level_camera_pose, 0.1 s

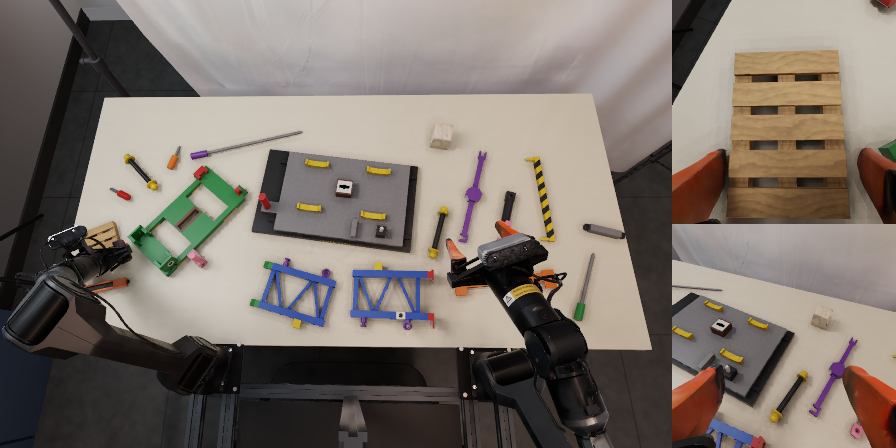R 227 690 214, -23 49 84, 96 -4 28, 91. L -600 961 260, -20 87 44, 92 1 40, 91. Camera 980, -3 94 33, 100 3 0
R557673303477549584596496528091 L350740315480587544592501540091

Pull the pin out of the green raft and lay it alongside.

R557673303477549584596496528090 L351734312480587545592501539092
